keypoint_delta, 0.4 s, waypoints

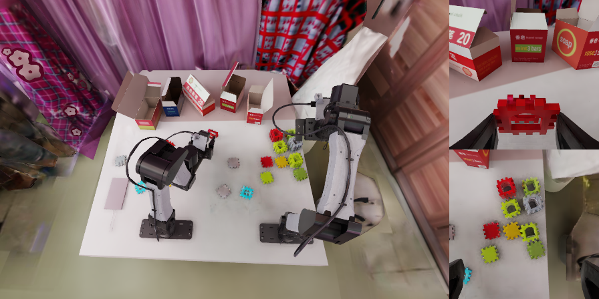R 290 650 408, 1 90 44, 100 0 -2, 98. L -70 875 524, 36 20 91, 93 -3 -37, 50. Camera 944, 0 88 47, 100 0 0

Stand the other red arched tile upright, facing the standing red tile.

R500500500 L503500505497491502505487500
